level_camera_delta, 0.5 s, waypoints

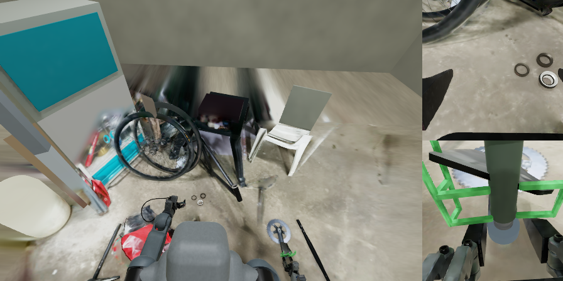R 575 1521 301, 0 48 88, 100 0 0, 40. L -210 1320 630, 16 59 79, 98 0 -19, 101. Camera 1555, 2 73 68, 100 -3 0

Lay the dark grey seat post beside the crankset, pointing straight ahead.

R505495465498502499511
